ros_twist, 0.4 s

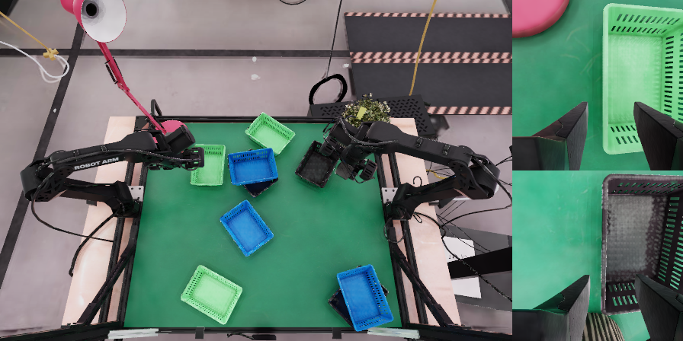R 129 -251 119, 10 17 -98, 50 85 20, 31. L 135 258 113, 29 -19 -94, -2 -98 20, 32. Camera -289 19 1048, 39 0 -92, 1 -100 0

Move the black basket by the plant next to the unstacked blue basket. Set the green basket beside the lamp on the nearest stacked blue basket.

right_twist: {linear: {x: 0.010, y: 0.016, z: -0.101}, angular: {x: 0.00, y: 0.00, z: 0.00}}
right_gripper: {position: 0.032}
left_twist: {linear: {x: 0.026, y: -0.019, z: -0.094}, angular: {x: 0.01, y: 0.00, z: 0.00}}
left_gripper: {position: 0.032}
